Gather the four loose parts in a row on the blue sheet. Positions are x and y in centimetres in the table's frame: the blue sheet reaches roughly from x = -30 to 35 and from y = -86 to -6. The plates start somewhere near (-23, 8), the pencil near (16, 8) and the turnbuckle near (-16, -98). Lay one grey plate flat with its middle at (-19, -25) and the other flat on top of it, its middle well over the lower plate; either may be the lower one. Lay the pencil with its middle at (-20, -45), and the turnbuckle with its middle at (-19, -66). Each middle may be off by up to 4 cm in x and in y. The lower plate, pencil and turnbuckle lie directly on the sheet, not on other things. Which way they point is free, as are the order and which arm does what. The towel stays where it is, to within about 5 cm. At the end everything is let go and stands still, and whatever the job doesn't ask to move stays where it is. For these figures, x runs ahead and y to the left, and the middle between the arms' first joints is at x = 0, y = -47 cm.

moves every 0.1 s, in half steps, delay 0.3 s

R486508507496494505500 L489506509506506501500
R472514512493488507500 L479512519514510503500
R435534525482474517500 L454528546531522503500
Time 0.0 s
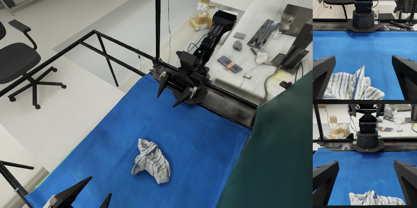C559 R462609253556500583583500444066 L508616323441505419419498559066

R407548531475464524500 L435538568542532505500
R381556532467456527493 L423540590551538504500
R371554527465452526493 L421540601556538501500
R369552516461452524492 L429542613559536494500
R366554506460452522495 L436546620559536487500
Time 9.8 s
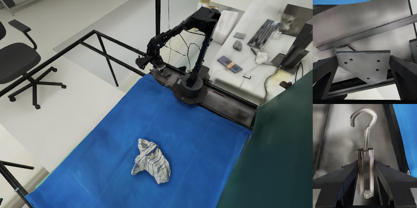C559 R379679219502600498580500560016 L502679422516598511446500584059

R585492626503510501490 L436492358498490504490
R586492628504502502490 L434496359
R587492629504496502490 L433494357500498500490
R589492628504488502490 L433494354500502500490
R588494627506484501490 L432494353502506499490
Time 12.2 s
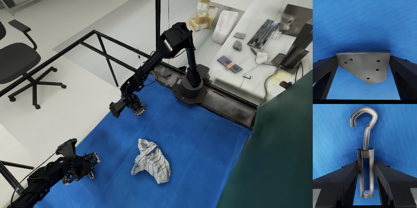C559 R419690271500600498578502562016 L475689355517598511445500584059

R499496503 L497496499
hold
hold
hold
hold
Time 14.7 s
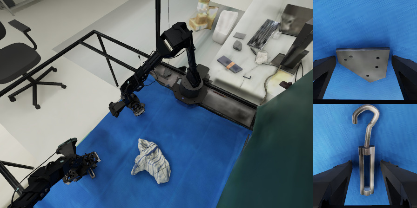C559 R420689272500600499578501563033 L474689355516598512446499584065

R469386432506500501516 L564462616484480506500
R465412422503498501519 L574486628486484507500
R469436425500498500511 L577494629487490509500
R478460445500498500509 L579496628488496508500
R484472462 L577498629489502509500
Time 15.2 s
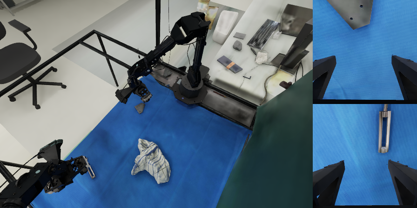C559 R416668263500600500579501562054 L484678372514599507435504576065

R491486480 L580500629492508510500
R496494491 L580500627493514512500
L579502625496516512500
L580502627499518510500
L575508618501516509500
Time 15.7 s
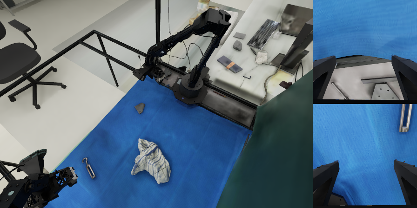C559 R413661253499600500578500563065 L501677401507600499432505574065

L570514612503512508500
L549538576501508504500
L528558546
L509554520
L506546506
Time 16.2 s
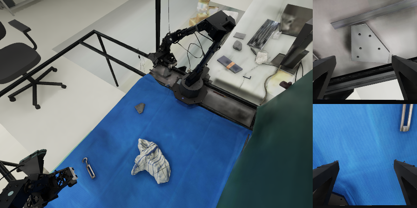C559 R413661253499600500578501562065 L518679427499600500440500580065

L503528498
L502514496
L503508493
L503508493
L503508493
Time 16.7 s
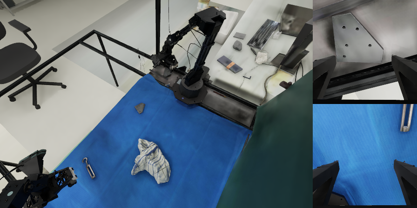C559 R413661253499600500578501563065 L520687432498600501441498581065

L503506493
L502504496
L502502496
hold
hold
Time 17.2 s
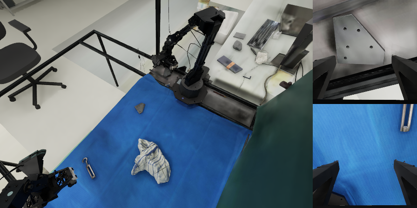C559 R412661253499600500578501563065 L520687432498600500441499581065

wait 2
L504508499500502500500
L505514497501506502500
L505518497
L503516498
L502514499
L500512500
L500508500
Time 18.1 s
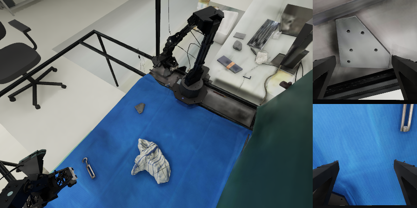C559 R412661253499600500578501562065 L521690431498600500442499581065

hold
hold
hold
hold
hold
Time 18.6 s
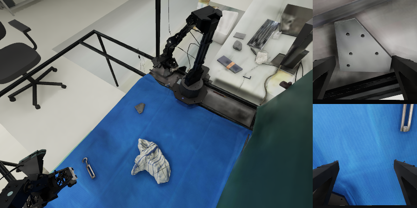C559 R412661253499600500578501562065 L521691431498600500442499582065

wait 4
L502502499500502500480
L502502499500502500480
L498500501500502500487
L500502500500502500486
L499500503500502500487
L499500503
L499500503
L498484501
L500470500
L487432485
L471404471
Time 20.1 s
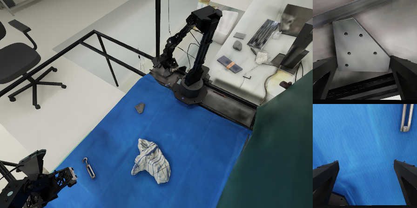C559 R412661253499600500578501562065 L521691431498600499443500582060

L444424431504492502490
L425456399504486502490
L417482377504480502490
L422492369501478502490
L423494368501480502490
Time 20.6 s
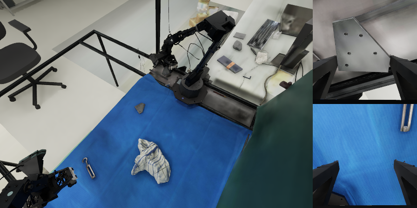C559 R412661253499600500578501562065 L516679422499600499444500583060

L423496368501484502490
L419494369501488502490
L413492371501494502490
L412492369501502502490
L412494366501508504490
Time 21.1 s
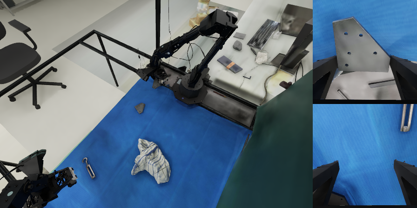C559 R412661253499600500578501562065 L500679394500600499436500577060

L421506379501512504490
L430516393501512504490
L451532434499506506490
L472542466
L481532486
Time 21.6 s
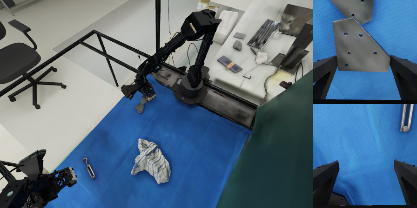C559 R412661253499600500578501562065 L484680367501600500442500581060

L488518489
L494508492
L494500492
L497496492
L497496492
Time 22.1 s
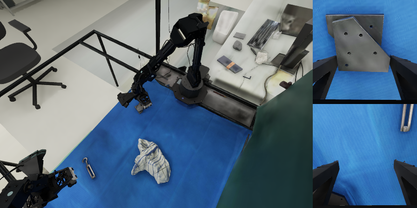C559 R412661253499600500578501562065 L480688362500600500443500582060

L497494492
L497494492
L498494494
L497496495
L496494498
L496496498
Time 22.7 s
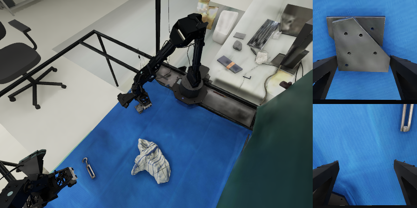C559 R412661253499600500578501562065 L480688361500600500443500582060

L496496501
L496496498
L496496501
L497496499
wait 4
L499502498
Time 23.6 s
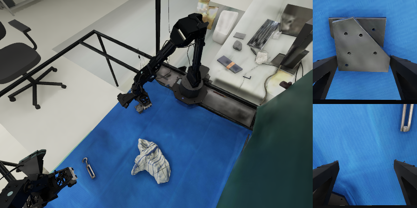C559 R412661253499600500578501562065 L480688361499600500443499582060

L497504499
L499506498
L500508500
L500506500
L503508501
L504508502501502497514
L503508501501500497507
L503506501501500497506
L503506501
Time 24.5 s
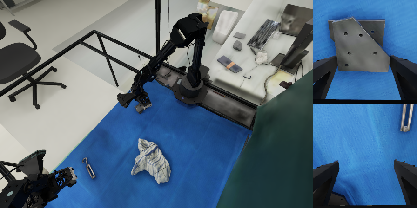C559 R412661253499600500578501562065 L479688361498600500443499582060

L501504502
hold
L500484500
L501464502
L525432488498498501500
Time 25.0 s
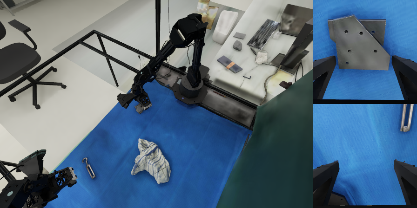C559 R412661253499600500578501562065 L479689361498600500443499582066

L548406475496496505500
L594428454495486503492
L630466442493478500492
L649492438493468497490
L652498439493462497494
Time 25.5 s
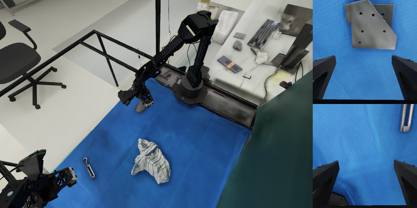C559 R412661253499600500578501562065 L484678358498600499442500581064

L653502445495456496491
L654504449494450494493
L658506459496442493491
L657506464497436492494
L659506475500434493491
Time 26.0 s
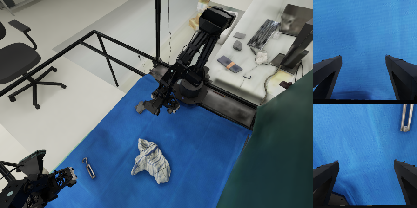C559 R412661253499600500578501562065 L515674344500600493422504562049

L660504479500432493494
L661506495502430492492
L659506507503432493494
L650506534504432495492
L647504553504430495494
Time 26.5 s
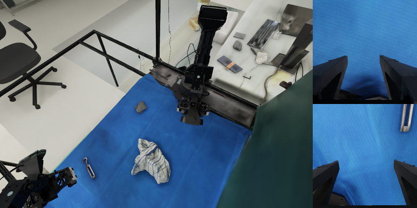C559 R412661253499600500578501562065 L550674335509599493402510516036

L633502579506432494492
L622502596506432494494
L604504616507432496492
L591504629508430497495
L564510638507434500493
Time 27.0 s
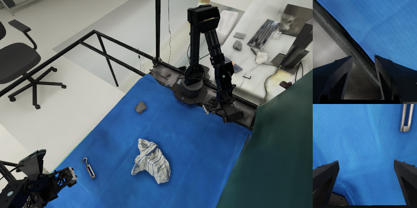C559 R412661253499600500578501562065 L582674345515599501408515464024

L544516641507436500495
L524538607506454501500
L511558574505472504500
L500558536502490503500
L496548519
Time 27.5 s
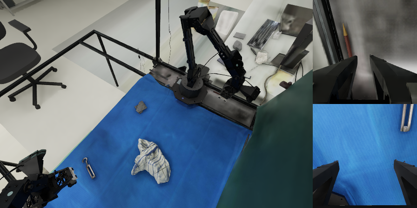C559 R412661253499600500578501562065 L600675372515598513438519424014

L491532508
L490518507
L489512505
L489510505
L489508505
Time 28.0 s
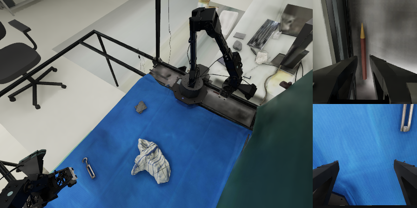C559 R412661253499600500578501562065 L602683379514598515444520420014

L489508505
L489506505
L494504502
hold
hold
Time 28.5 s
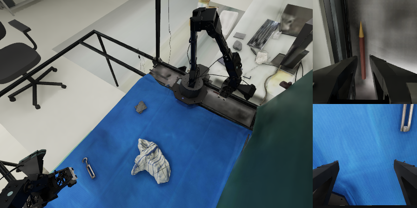C559 R412661253499600500578501562065 L601684379513598515444520420014

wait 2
L497508507
L496514512500496500500
L494520516
L494522516500496500500
L496520512
L498518508
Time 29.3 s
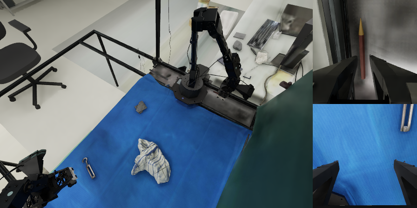C559 R412661253499600500578501562065 L600686381512598516445520419014

L499514503
L500512500
L499506503
L499502503
L500502500497500502500
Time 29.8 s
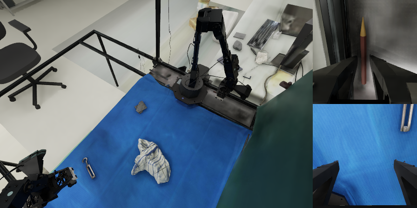C559 R412661253499600500578501562065 L600690382512598516446520418014

L499502498492500506500
L498502497483500511500
L497502492474498515500
L496502491474496515500
L496502491479494512500
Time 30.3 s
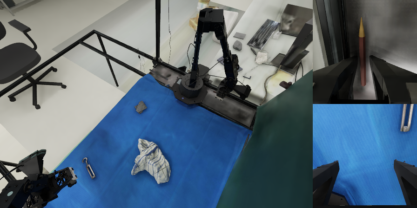C559 R412661253499600500578501562065 L600691382510599513445516418013

L499500491488496508500
L498500494495498503500
L501500494
L502500496
L502500496
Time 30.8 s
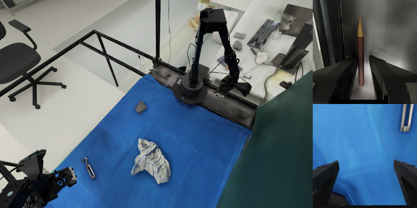C559 R412661253499600500578501562065 L599691382501600500445500416012

L502500496
hold
hold
hold
L502500496
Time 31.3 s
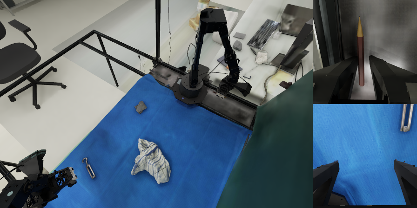C559 R412661253499600500578501562065 L599691382501600499445500416012

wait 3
L502500496
L502500496498500501488
L502500496498500501488
L501494497
L502494496
L503494498
L508494497
L508494497
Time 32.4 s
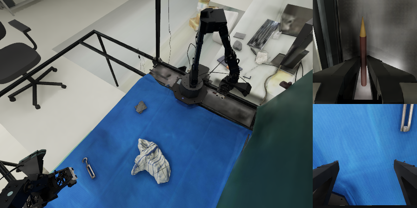C559 R412661253499600500578501562065 L598691381499600499446499416006

L509478499
L511460498
L508420487499508496496
L507388478499512496496
L498406429499536496496
L487440388499556498496
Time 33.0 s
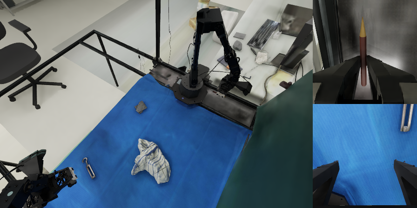C559 R412661253499600500578501562065 L597687381499600499446498416005

L465472362499570498496
L452486361499572498496
L432492370498572497496
L417494377499572498496
L395496402499572498496
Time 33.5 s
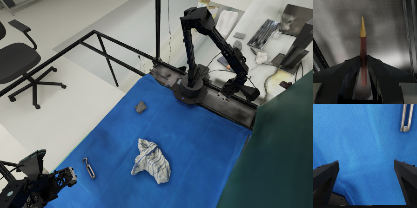C559 R412661253499600500578501562065 L593674363499600499421499439005

L380496422499572498496
L371496444497572499496
L364498459500572500496
L361500468500570500496
L359500469500572500496
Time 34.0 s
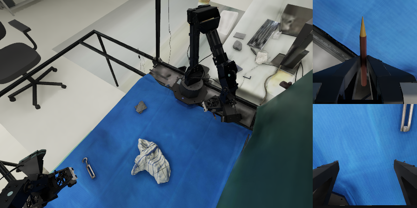C559 R412661253499600500578501562065 L572673340499600499400499490005

L356500469500570500496
L351498465498568501496
L348496465498562501496
L344496465498556501496
L342494469498548501496
